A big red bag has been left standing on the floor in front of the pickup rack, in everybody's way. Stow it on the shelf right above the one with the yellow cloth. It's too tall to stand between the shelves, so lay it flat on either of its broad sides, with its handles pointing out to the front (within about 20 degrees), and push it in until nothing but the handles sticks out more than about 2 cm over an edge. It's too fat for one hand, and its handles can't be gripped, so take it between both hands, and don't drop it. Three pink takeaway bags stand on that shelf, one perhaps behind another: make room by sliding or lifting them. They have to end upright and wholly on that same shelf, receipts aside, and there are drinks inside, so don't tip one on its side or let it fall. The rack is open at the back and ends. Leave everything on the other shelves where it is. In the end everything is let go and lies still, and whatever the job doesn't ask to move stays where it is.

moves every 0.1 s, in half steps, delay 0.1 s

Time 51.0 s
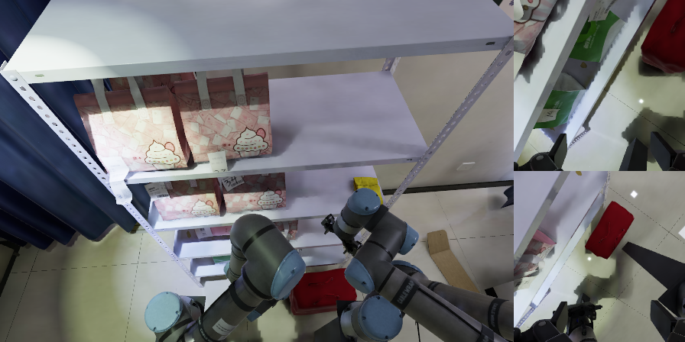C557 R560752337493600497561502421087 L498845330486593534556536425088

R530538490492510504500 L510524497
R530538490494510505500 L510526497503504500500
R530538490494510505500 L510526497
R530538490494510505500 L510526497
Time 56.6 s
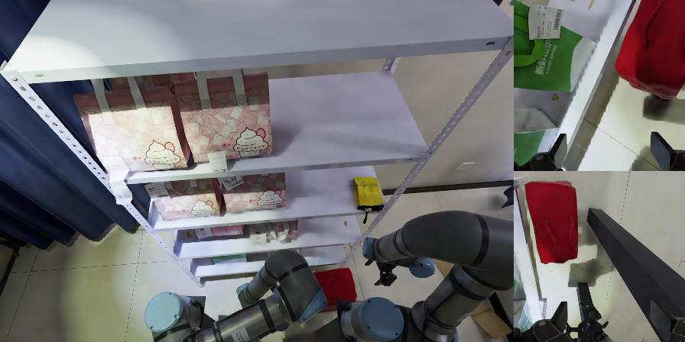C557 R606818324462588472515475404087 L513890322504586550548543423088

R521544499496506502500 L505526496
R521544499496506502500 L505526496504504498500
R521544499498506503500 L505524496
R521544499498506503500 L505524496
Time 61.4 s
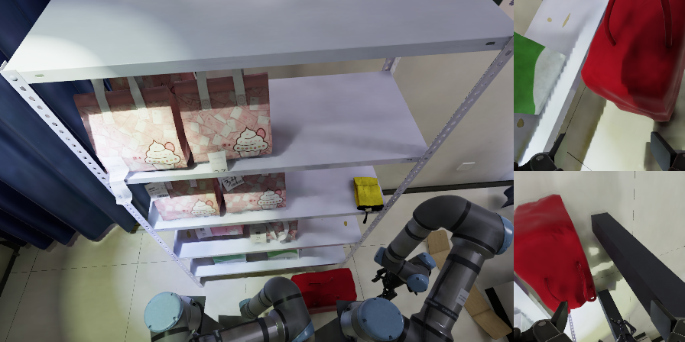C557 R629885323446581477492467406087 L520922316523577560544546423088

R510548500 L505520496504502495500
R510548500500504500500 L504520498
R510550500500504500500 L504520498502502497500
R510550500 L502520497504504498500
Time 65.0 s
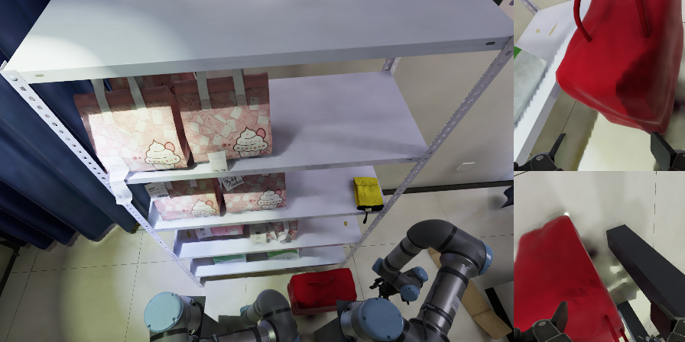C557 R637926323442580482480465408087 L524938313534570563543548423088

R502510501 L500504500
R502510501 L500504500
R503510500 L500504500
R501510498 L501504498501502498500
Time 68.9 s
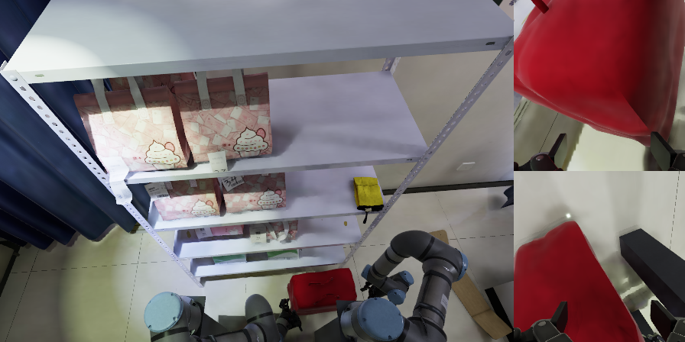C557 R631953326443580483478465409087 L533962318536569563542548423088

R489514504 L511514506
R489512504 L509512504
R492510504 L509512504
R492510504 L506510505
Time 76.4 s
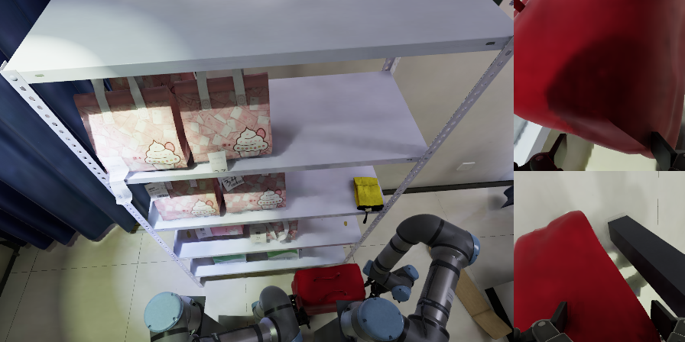C557 R627925326444581483477465409088 L541936319538568563541548423088

R500408487 L519398494499502494500
R498408486497500500500 L519396494
R498406486 L518396493499502494500
R498406486 L518396493
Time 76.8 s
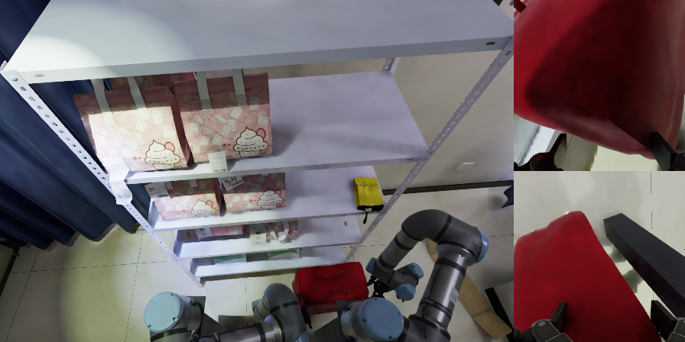C557 R628914325444581483477465409088 L542925318538568562541548422088

R497406488496500499500 L518396493
R497404488 L516394495
R497404488 L515394494
R495402486494498501500 L515394494499502494500
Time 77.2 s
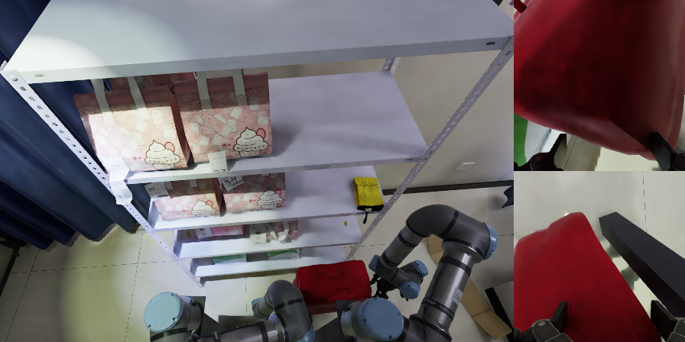C557 R628903324445581482477465409088 L543913318539568562541548422088

R495402486 L513394492
R495402486 L512394494499502494500
R494402488 L512392494
R494402488496500502500 L512392494
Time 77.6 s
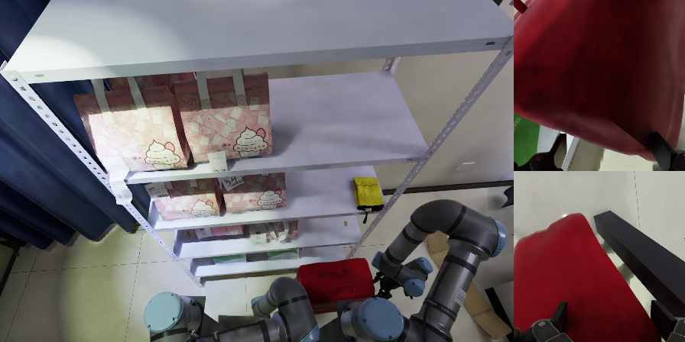C557 R629891324445581481477464410088 L543902317540568562541547422088

R494404488 L512394494
R494406488496500499500 L510398493498502496500
R494416488 L509408494
R494426488 L509420494
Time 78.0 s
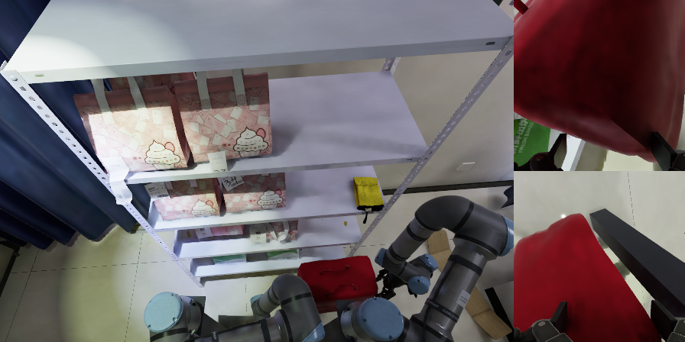C557 R629880323445581480477463410088 L543890316540568561541547422088

R493448490 L510442497
R493466492 L510460497
R493480492 L510474500
R493488492 L510482500
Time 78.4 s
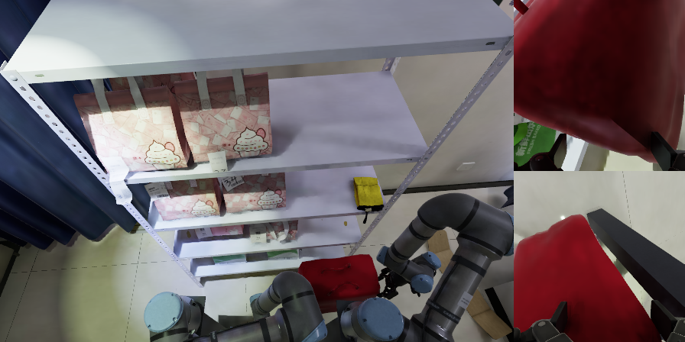C557 R629873322446582480477463410088 L543883316541568561541546421088

R493494492 L510486500
R493496492 L510488500
R493496492 L510490500
R493496492 L510490500
R492496494 L510490500
R493478492 L510472500
R493460492 L510452497
R492436491496500502500 L510430497
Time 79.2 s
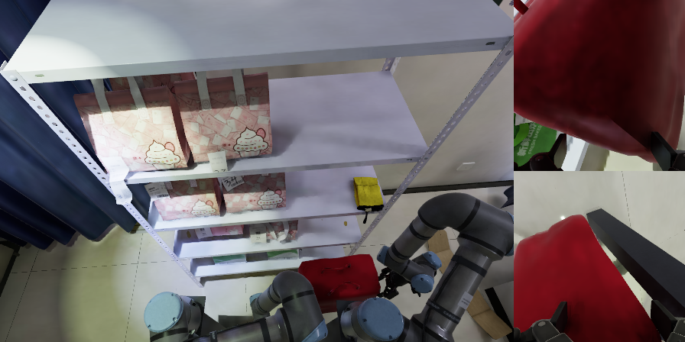C557 R629872322446582480477463410088 L543882316541568561541546421088

R493420490 L508414496498502496500
R492408487496500499500 L508402496
R492402487 L506396495
R492398487 L506392495
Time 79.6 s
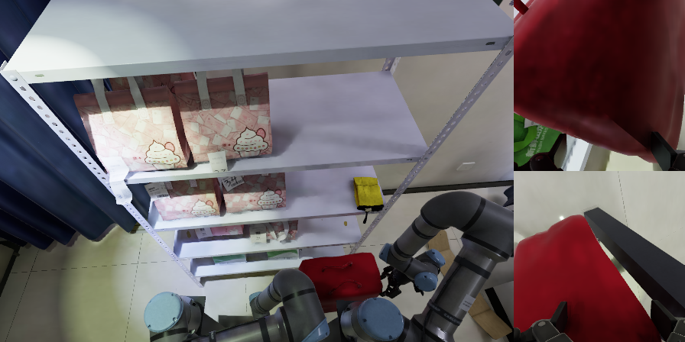C557 R629862322447582479477462411088 L543872316541569560541545421088

R491396486496498499500 L506390495
R491396486 L506388495
R491394486 L505388496501502496500
R491394486496500499500 L504388495
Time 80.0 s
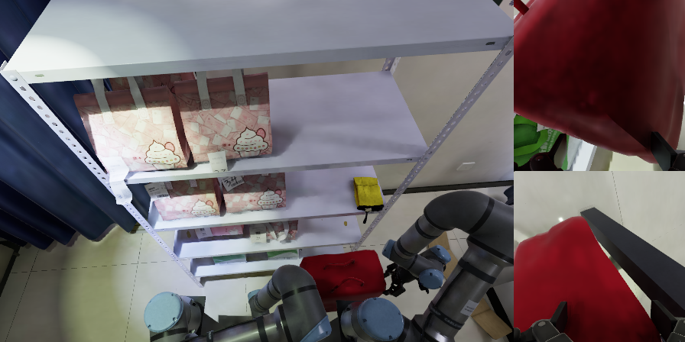C557 R629850321448582478477461411088 L543860315541569560541545420088

R491392486 L505386496
R491390486497500498500 L505386496
R491388486 L504384495500504497500
R491386486 L504384495
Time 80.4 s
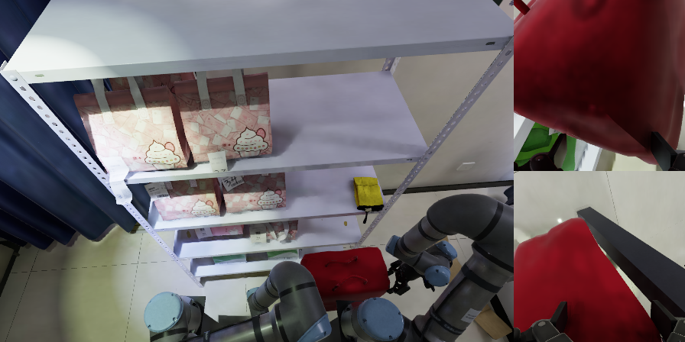C557 R628837320449583478476461411088 L543847315542568560541545420088

R492386484498500499500 L504382495
R492384484500500497500 L504380498501504496500
R492382484 L504380498
R494388485498502496500 L506386499
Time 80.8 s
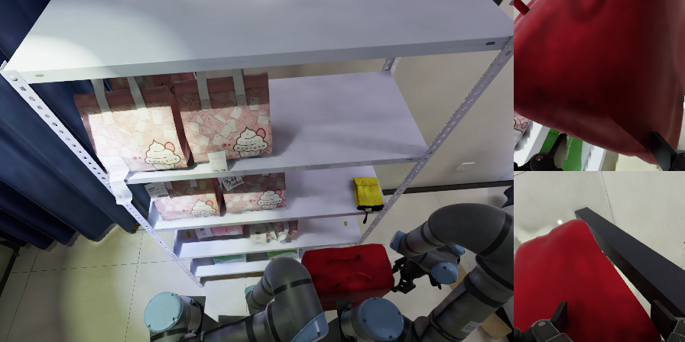C557 R628825320450583478476461411088 L543835315543568559540544420088

R495394486 L506392499
R494410488 L507408500
R496424489498500499500 L507422500502502497500
R494448491 L507444500
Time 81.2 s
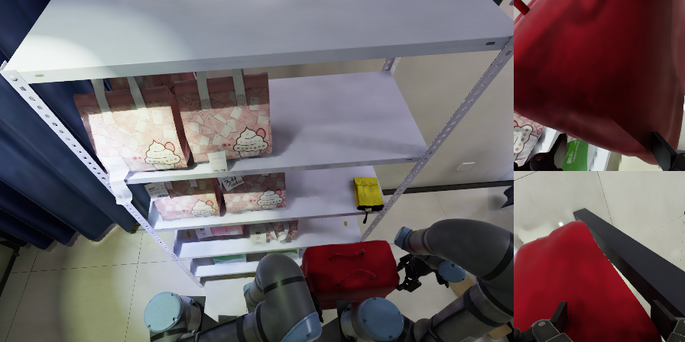C557 R628812319451584478474462411088 L543823315544568559539544420088

R496466492 L507462500
R495482494 L506476499
R495490494 L506484499
R494496495 L506488499
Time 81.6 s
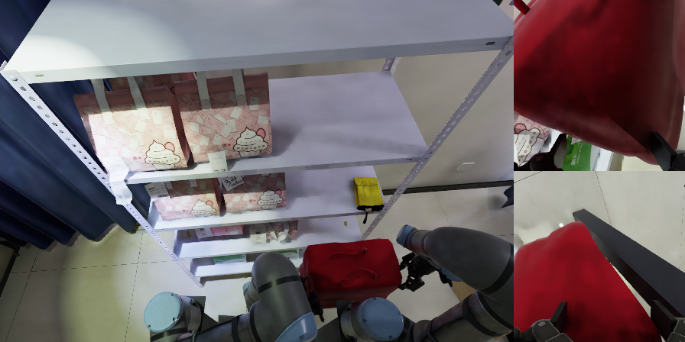C557 R629807318452585478474462411088 L543818315544567559539545420088

R494498495 L506490499
R494498495 L506490499
R494498495 L506492499
R495480494 L506474499
R496460492500500500500 L507456500
R499432492500500497500 L509430502
R502412491 L510410503502504497500
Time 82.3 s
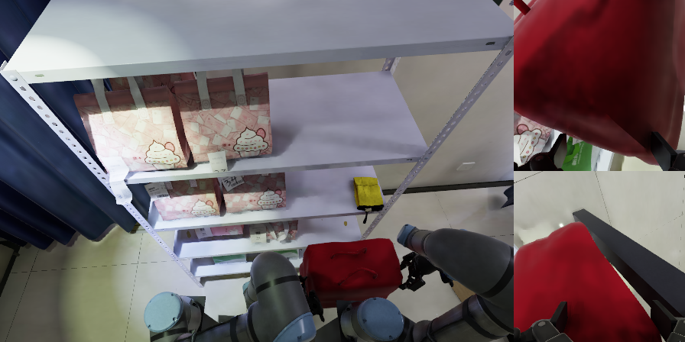C557 R629805318452585478474462411088 L543816315544567559539545420088

R503394492501502496500 L514394505
R503382492 L514384505
R505376494502502494500 L515378506
R505372494502502494500 L515374506502504497500
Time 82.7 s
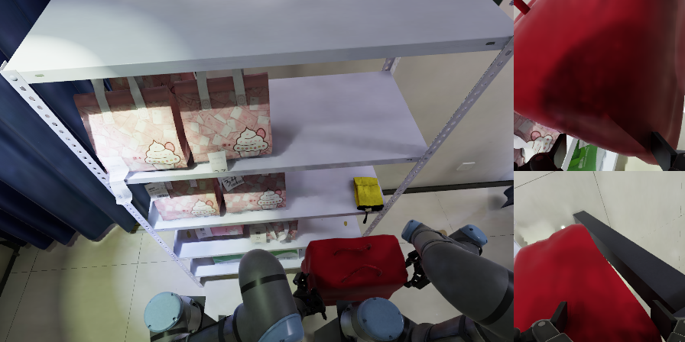C557 R630792318454586479473463411088 L544803316545566560539546420088

R505370494502502494500 L514372508502504497500
R503368492502502494500 L514372508505504496500
R503370492 L512372507505504496500
R503370492501502496500 L511374508505504496500
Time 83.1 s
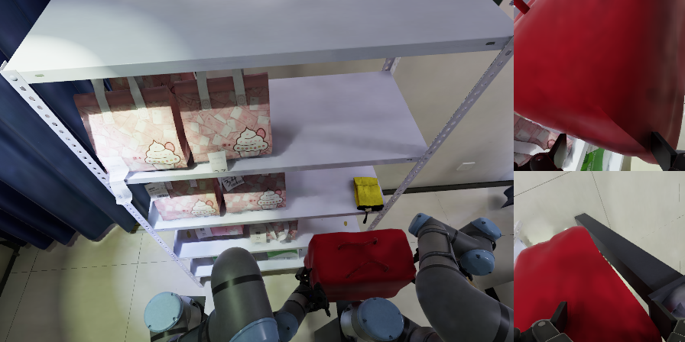C557 R631778318457588480471465411088 L545791317546565560538546420088

R502380491501502496500 L510382507504504495500
R499388492 L510390507502504497500
R499408492501502496500 L509408504
R499422492 L508422503
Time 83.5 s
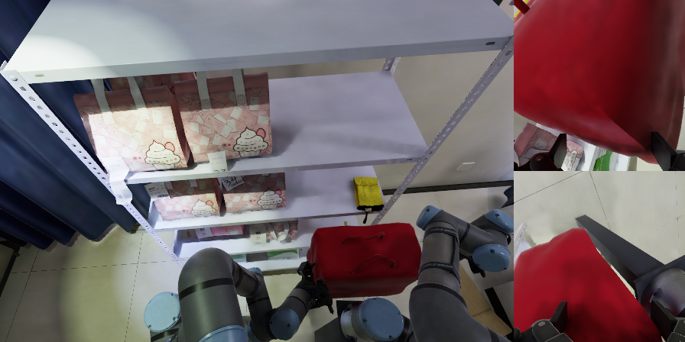C557 R632764317459589481470467411088 L546777318548564560537547420088

R498448493 L506444502
R496466495 L504462501
R496482495 L506476499
R495490496 L506484499
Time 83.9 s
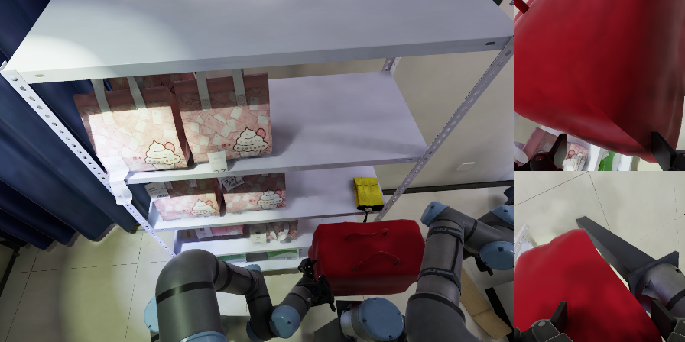C557 R632756317460590481469468411088 L547770318548564560537547420088

R495496496 L506490499
R495498496 L504492498
R495498496 L504492498
R495498496 L504492498
R495478496 L504474501502502497500
R496460495500500500500 L504454501
R496432492500500497500 L506426502502504497500
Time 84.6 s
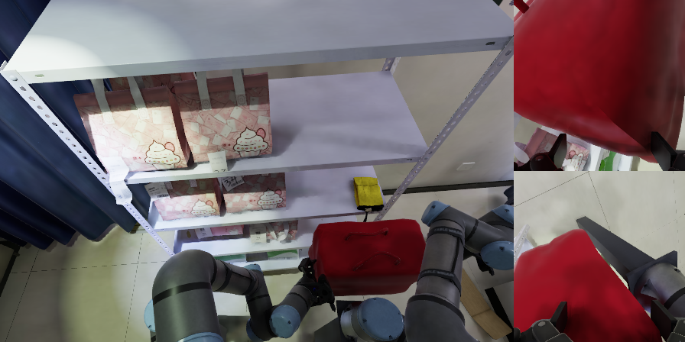C557 R632754317460590482468468411088 L547768318548564560537547420088

R496408492 L506406502502504497500
R496390489501502496500 L505388504502504497500
R494380488 L503376502505506496500
R492374487501502496500 L502370501505506496500
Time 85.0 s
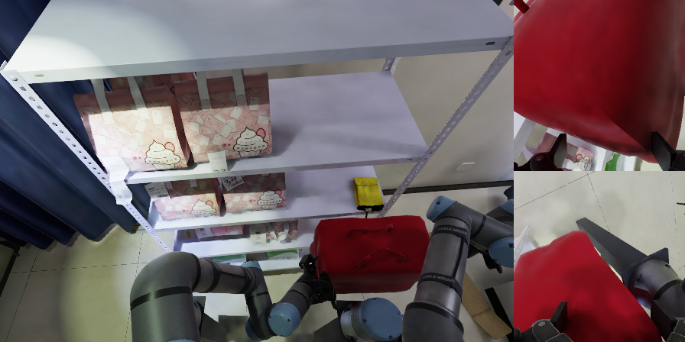C557 R632743316462591482467469411088 L547758319549563560536548420088

R491372486 L500366500505506496500
R488380486 L497374498504504498500
R488390486501502498500 L497382498502504497500
R487408488 L495400496
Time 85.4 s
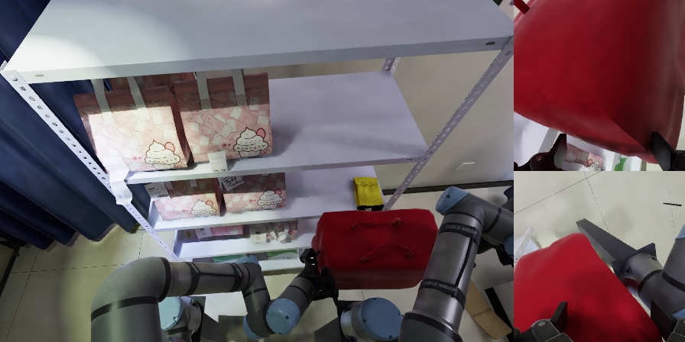C557 R632729315463591483466470411088 L546743319551562560535550420088

R488424489 L495416496
R489446492 L497440498
R492466494 L500460497
R494480495 L501474498
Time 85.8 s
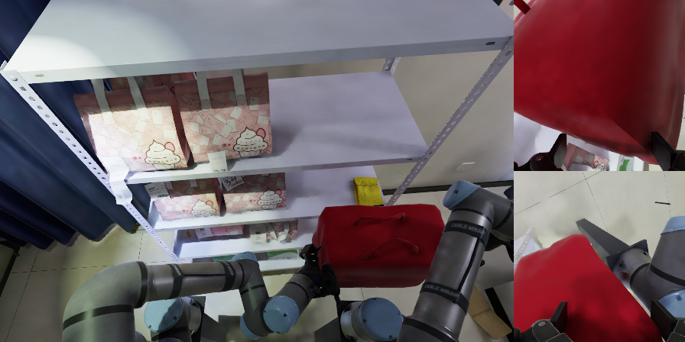C557 R631721314464592483466470411088 L546735319551561560534550420088

R495490496 L501484498
R495494496 L503488500
R495498496 L503492500
R495498496 L503492500
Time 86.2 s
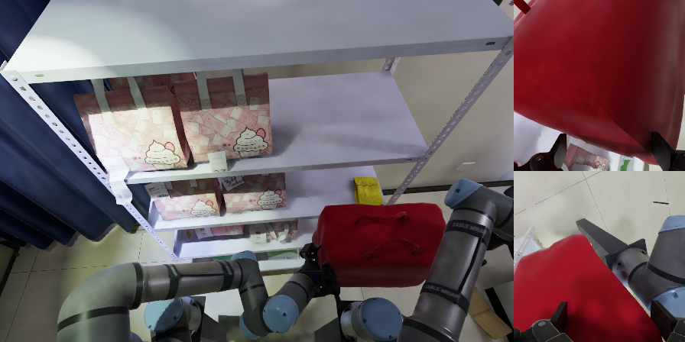C557 R631719314464592483465470411088 L546733319551561560534550420088

R495498496 L503494500
R494480495 L501474498501502498500
R490464493 L498456496
R487440490 L496432495503504500500
R484424488500502500500 L493414492
R481414488 L490402493504504498500
R478408486 L487396490504504498500
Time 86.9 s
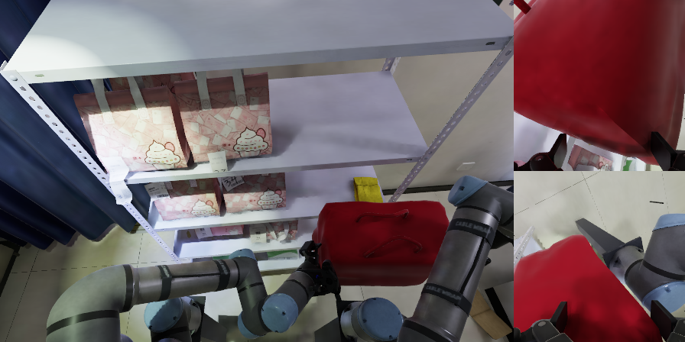C557 R630712313464592483465470411088 L545726319552561560534550420088

R476408485 L484394491504504498500
R476408485502500501500 L483394490
R474410485 L481394488504504498500
R474410485 L481396488
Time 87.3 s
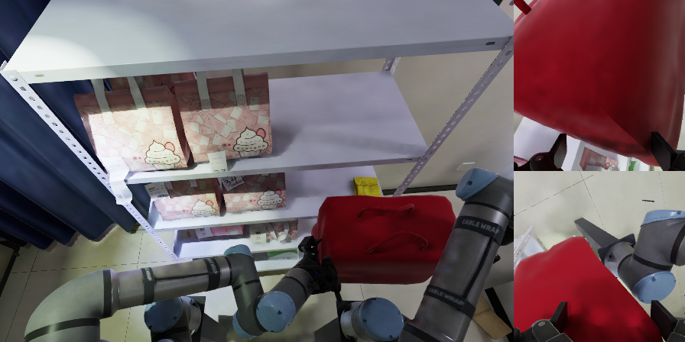C557 R628701312464592484465471411088 L543714318552560561533552421088

R472414487503500502500 L480400487506504499500
R472418487 L480404487504504501500
R474430488 L481416488
R476440489 L483428490
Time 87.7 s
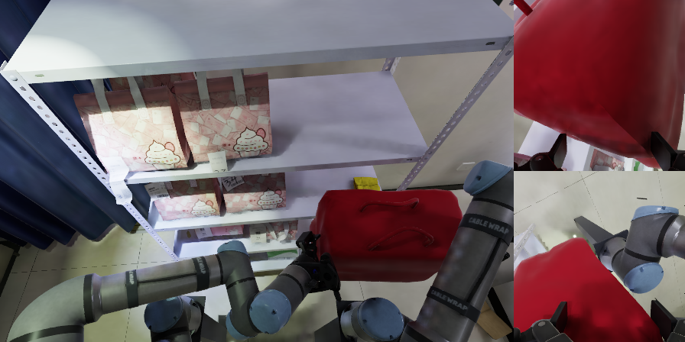C557 R625691310464592485465472411088 L540702317553559561532553421088

R482458491 L489448492
R486472495 L493466492
R491484496 L498480493
R492492497 L501488496
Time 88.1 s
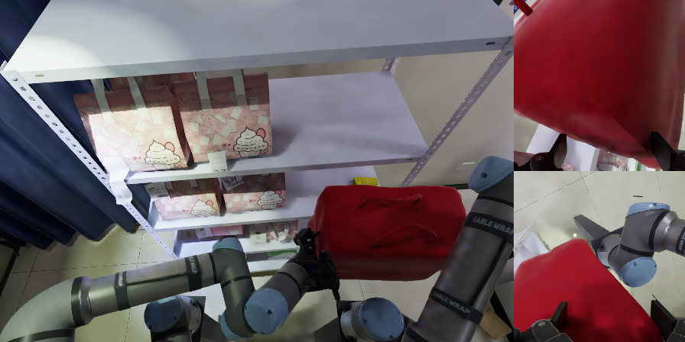C557 R624687310464592485465472411088 L539697317553559561531554421088

R494494498 L501492496
R494496498 L502494497
R494498498 L502496497
R494498498 L502496497
R494498498 L502496497
R488482496502498504500 L496478495504502498500
R482466494 L490458493
R476448492505498504500 L483438490506502499500
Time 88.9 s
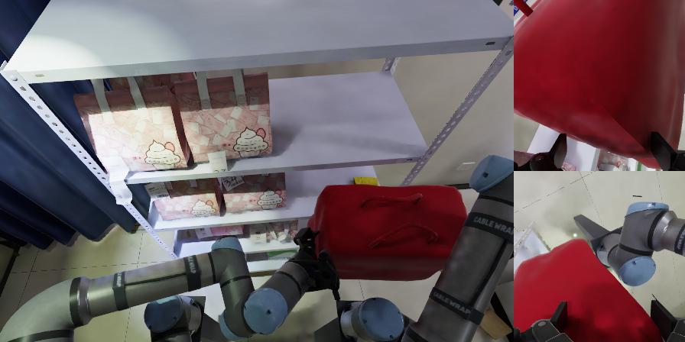C557 R623685309464592485465472411088 L538695317553558561531554422088

R472436491505498504500 L480422487506502499500
R467430490505498504500 L475414486506502499500
R466426489505498504500 L474412485507502500500
R464426488505498504500 L474412485507502500500
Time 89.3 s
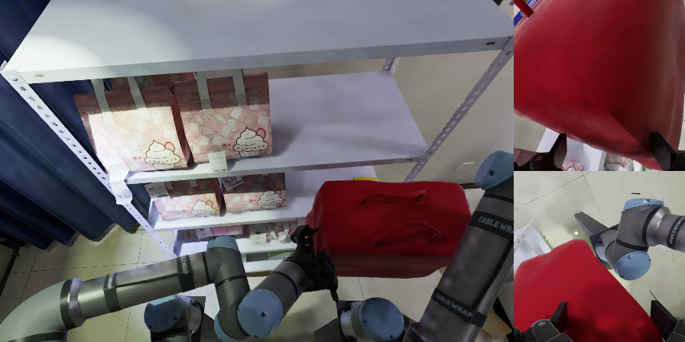C557 R621679309463592487466473410088 L536688316553557563531556423088

R464428488505498506500 L472414484507502500500
R464430488505498506500 L472416484507502500500
R463432489505498506500 L472420484506502499500
R463432489505498504500 L472422484506502499500
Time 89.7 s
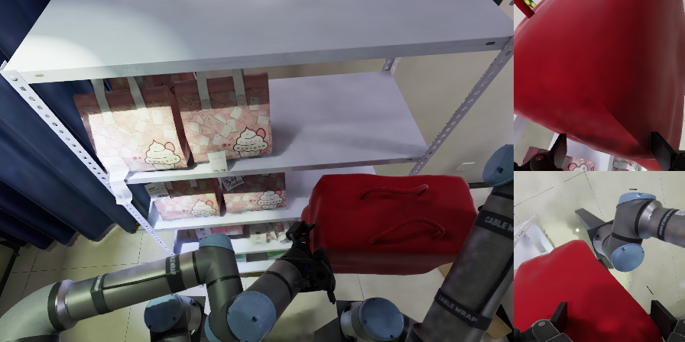C557 R617669308462592489467475409088 L532676314553555564530558425088

R462434487505498504500 L472424484507502498500
R462436487505498504500 L472426484507502498500
R462436487505498504500 L470428483507502498500
R464442488505498504500 L472434484506502499500
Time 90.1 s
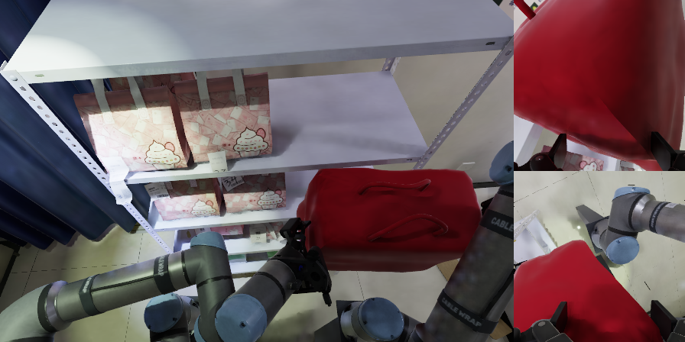C557 R614661307462592490468477408088 L528667313553553566530560426088

R467446487505498504500 L475440483506502499500
R474462491 L482456487
R480474493 L490470490
R486484495 L495484494
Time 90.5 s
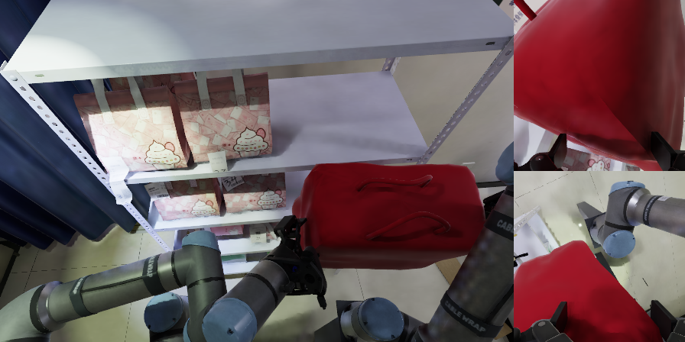C557 R611656306461592492469478408088 L525661312554552567530562428088

R491492496 L499492494
R492494497 L501496496
R492496497 L502498497
R492498497 L502498497
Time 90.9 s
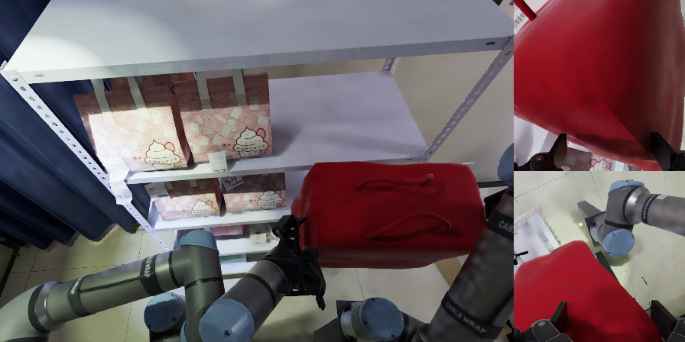C557 R610655305461592492469478408088 L525660311554552567530562428088

R492498497 L502498497
R486486495 L495484494
R479472491502500504500 L488470489503502500500
R471458488505500504500 L481456486504502498500
R467450487505500504500 L476446482507502498500
R465444486506498505500 L473442482507502498500
R464442485506498505500 L472438481507502498500
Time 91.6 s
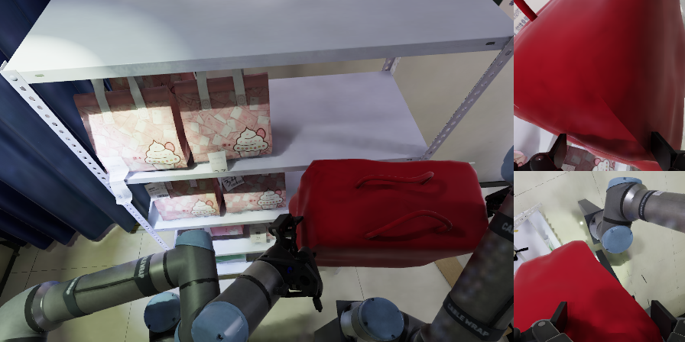C557 R608650304461592493469480407088 L522655310554550568530563429088

R462442484506498505500 L471438478507504498500
R462440481508498503500 L471436478508504499500
R462440481508498503500 L471436478508504499500
R462438481508498503500 L470436477510504497500
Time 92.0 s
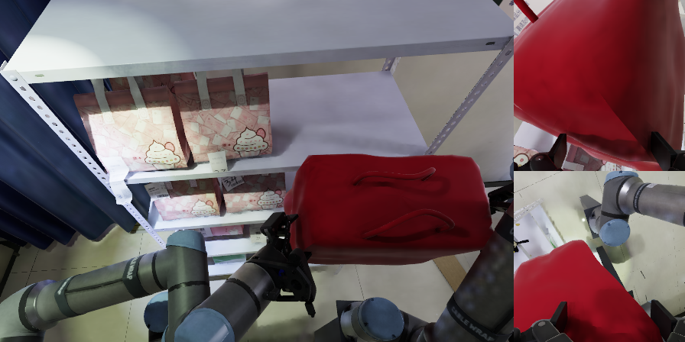C557 R604644303460591495470482406088 L519648308555548569530565431088

R461436478508500503500 L471436475510504497500
R461436478508500503500 L471434475510504497500
R461432475509500504500 L471432473510504497500
R459430474510500503500 L471430473512504497500
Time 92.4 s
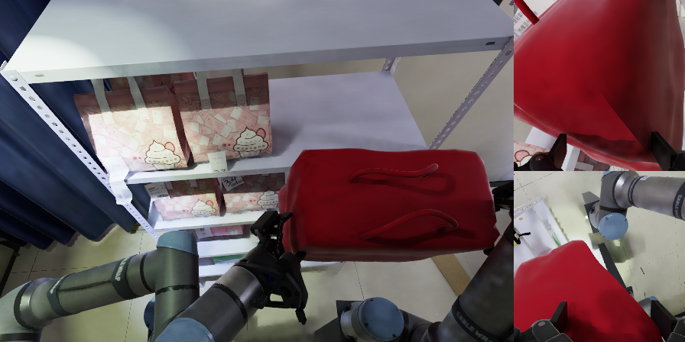C557 R601637301459591498470485406088 L515640306556544570530568433088

R459426474514500505500 L471426473514504495500
R461422473515500504500 L471424473516504495500
R464426478518500503500 L476428479518504496500
R469430481518500503500 L481434486518504496500
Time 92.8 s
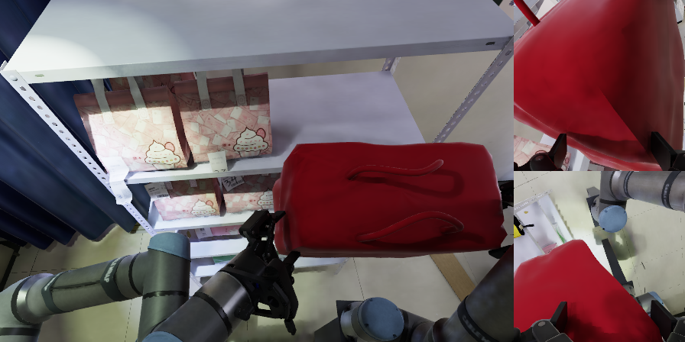C557 R597628299459591503470489405088 L511631303558539572531571437088

R477448487515500504500 L487452490514504498500
R483466490510500503500 L494468495510502497500
R488480493506500502500 L498484496
R492490494 L501492498
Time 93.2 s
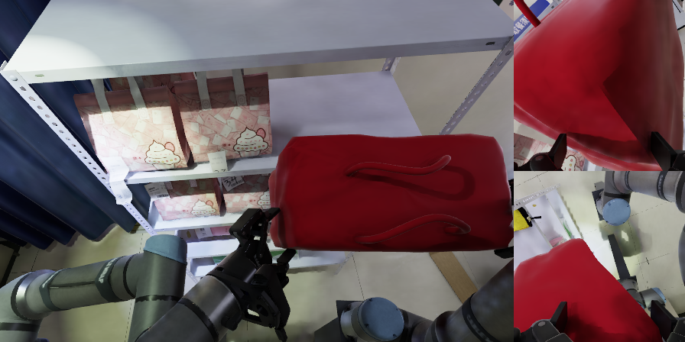C557 R594621297458590509470495405088 L509624302559534574531575441088

R494494495 L502498497
R494496495 L504500498
R495498496 L504502498
R495498496 L504502498
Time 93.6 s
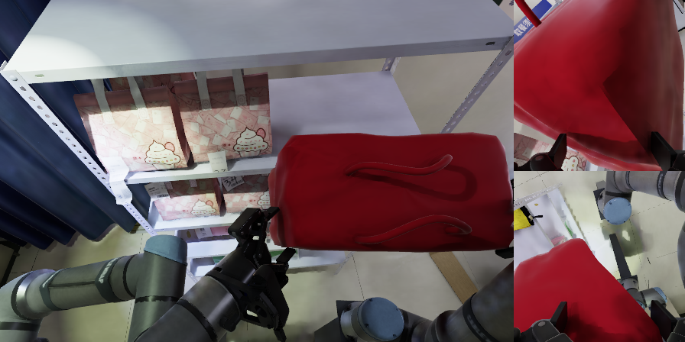C557 R594620297458590509470496405088 L509623302559533574531575442088

R495500496 L504502498
R493486500507500500500 L504490505507502500500
R492472504514500501500 L502478511513502500500
R494464511520500500500 L506474519518502499500
R497460518524500498500 L509474527522502497500
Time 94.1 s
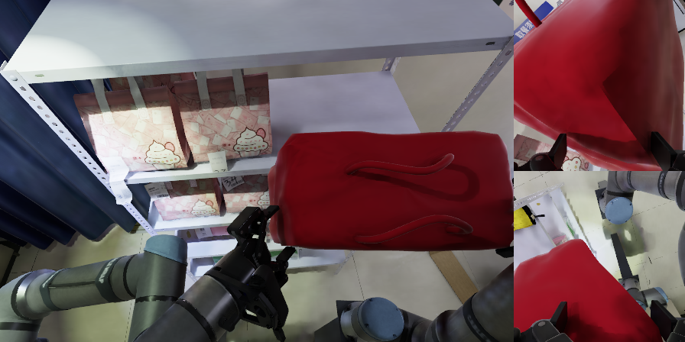C557 R594619298458590512470499405088 L509621303559530575531577444088

R501464521524502498500 L513478532522502497500
R503466522525502497500 L516484535522502497500
R505472524525502497500 L519488534522502497500
R507474523525502497500 L519492534522502497500
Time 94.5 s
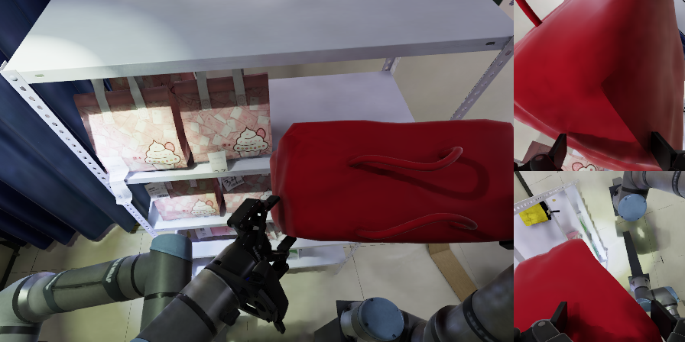C557 R594615301460589521469509405088 L509618307560522577533581451088

R507478523525502497500 L521494536521500499500
R507480523524500498500 L521496536521500499500
R506482525524500498500 L519498534523500500500
R505484526525500497500 L519498534523500500500
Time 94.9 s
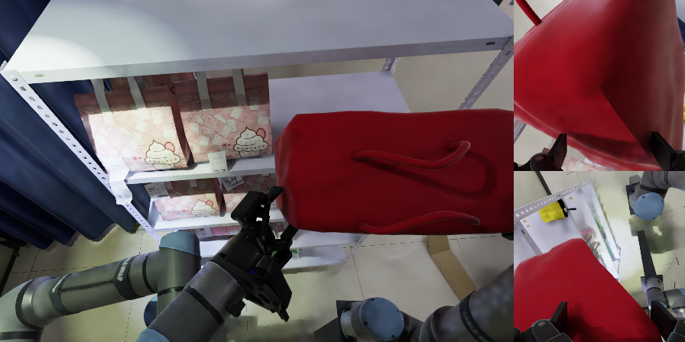C557 R596612303461587530469518407088 L511617311560515579534584458088

R504486528527500498500 L516498535526498499500
R503488530528498496500 L516498535526498499500
R501490531530498497500 L513498535527498501500
R500494533530498497500 L512500534527496501500
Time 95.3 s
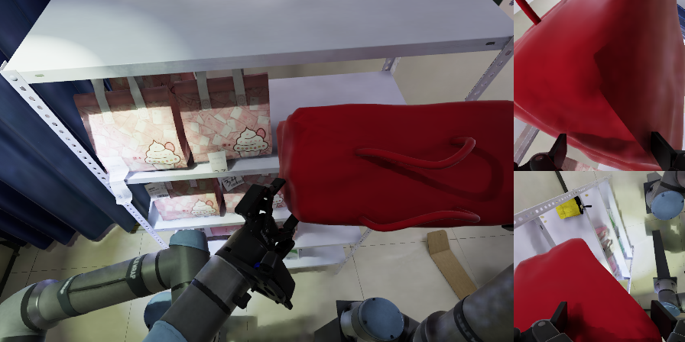C557 R597611308463584540469529409088 L512616316559505581536588469088

R499496524524498498500 L511502526522498501500
R497498523523498500500 L509504524522498501500
R496500522521498499500 L509506522519498502500
R496502522520498500500 L509508522519498502500
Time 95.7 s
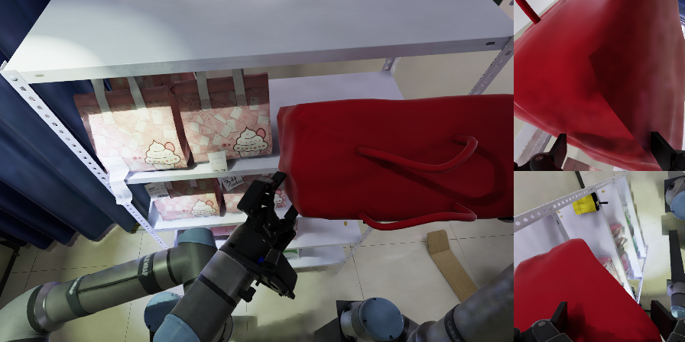C557 R597610311463580547470538412088 L513615319558497582536590477088

R497502518517498500500 L508508519516498502500
R496504515516498499500 L508510516513498502500
R496504515514498501500 L509512514513498502500
R498504513513498500500 L508512513512498501500
